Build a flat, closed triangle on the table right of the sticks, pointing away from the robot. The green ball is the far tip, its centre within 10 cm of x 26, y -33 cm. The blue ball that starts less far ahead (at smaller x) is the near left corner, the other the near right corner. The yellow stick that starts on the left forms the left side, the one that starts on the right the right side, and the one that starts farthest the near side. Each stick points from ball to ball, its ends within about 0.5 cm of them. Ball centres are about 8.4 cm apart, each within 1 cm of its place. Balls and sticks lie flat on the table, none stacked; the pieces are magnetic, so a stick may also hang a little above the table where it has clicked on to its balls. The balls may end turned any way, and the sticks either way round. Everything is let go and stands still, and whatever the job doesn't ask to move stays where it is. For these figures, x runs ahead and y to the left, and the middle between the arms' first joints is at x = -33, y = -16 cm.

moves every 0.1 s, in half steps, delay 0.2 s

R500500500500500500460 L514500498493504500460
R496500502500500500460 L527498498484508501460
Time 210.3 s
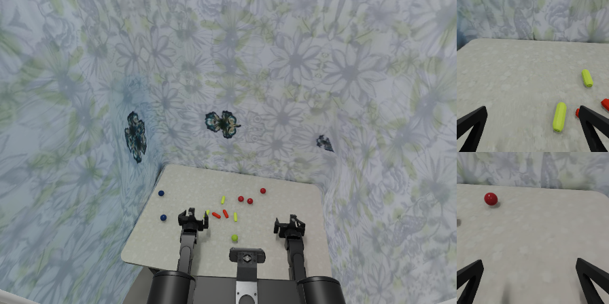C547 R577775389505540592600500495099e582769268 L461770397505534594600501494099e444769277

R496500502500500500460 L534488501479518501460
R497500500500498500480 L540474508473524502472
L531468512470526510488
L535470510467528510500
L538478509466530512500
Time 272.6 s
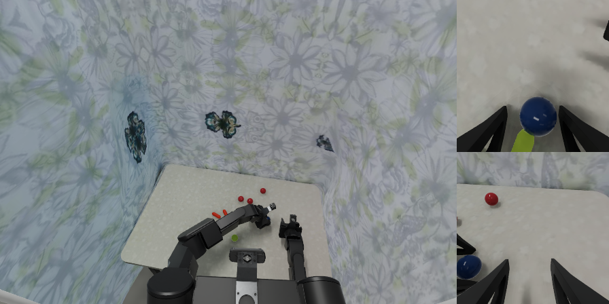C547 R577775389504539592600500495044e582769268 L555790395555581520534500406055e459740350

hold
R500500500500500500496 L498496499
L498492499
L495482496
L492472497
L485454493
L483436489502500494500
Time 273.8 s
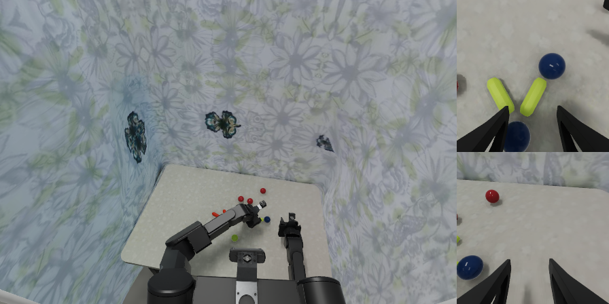C547 R575774391503545589600499497040e581769273 L538782393549583526548500412051e444743345

R409454589473482502500 L389434516513462487500
R418456583477484500500 L395430518515462487500e439516438
R428466571480486497500 L390430522517460488500e446516436
R445482549486492499500 L391434517514460485500
R455488539492494501500 L387434522516460489500
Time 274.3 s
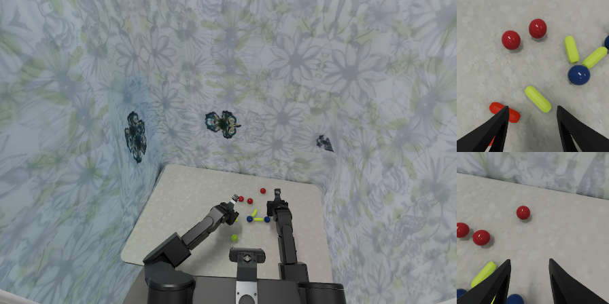C547 R559763409494563577600499508040e578767301 L506774397538579549578501437051e424747330

R473498519494496501500e501488531 L399434523517464491500
R484500511e512492517 L415442518516470492500
R492502504 L445450513512482494500
R503502502 L463454512509490495500
R505502504 L489458511510496493500
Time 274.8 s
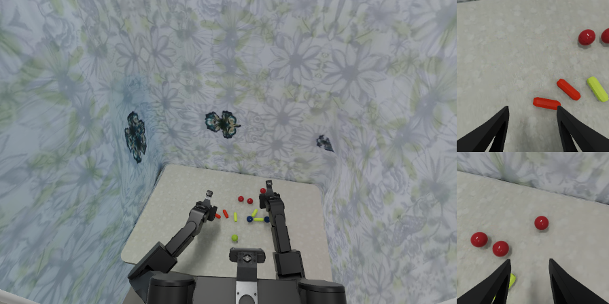C547 R550761414490567573599501512040e575764311 L478768401522574563594501466051e413747318

R502500504 L505466506508500493500
L516472502505502494500
L518470503508502493500
L518468503508502493500
L518470503508504493500
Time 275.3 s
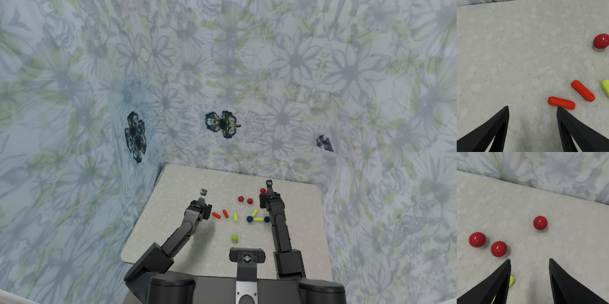C547 R551761415491567573599500512040e576763312 L473766402519573565595502470051e411746316

L515476504505502494500
L508484503
L506488505
L505492504
L503496502
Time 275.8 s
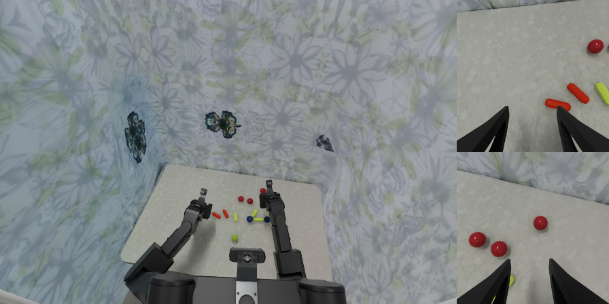C547 R551761415491568573599500512040e576763312 L473763402521571567595501469051e411746316

L503496502
L503496502
L503496502
L503496502
L503496502
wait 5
Re528492506
Re555484514
R504500501e570476521
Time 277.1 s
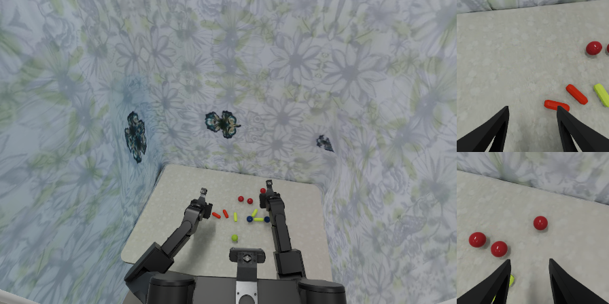C547 R550761415490568573599501512040e577763312 L474763402521571567595501469051e411746317

Re569470522
R494500498e569464528
Re575458530
R505502496e578452532
R504504495e575446537
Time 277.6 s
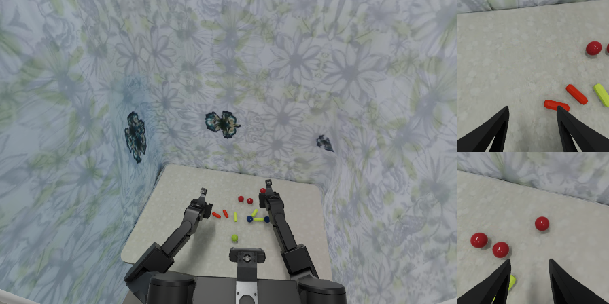C547 R550761415490568573599501513040e589758317 L474763402521571567595501469051e411746317

R504506495e571442539
R504504495e568438540
R506504495e564432542
R506504495e559428545
R509508495e554426544
